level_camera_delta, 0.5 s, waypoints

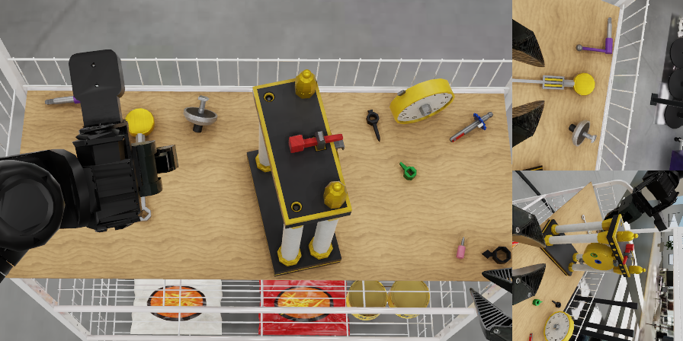R 242 839 185, -71 35 61, 65 -1 76, 20. L -149 939 372, -3 89 45, 99 -4 14, 42. Camera 1025, 0 94 35, 100 0 0

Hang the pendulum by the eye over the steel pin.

R500500500500500500499 L496558528504506506501
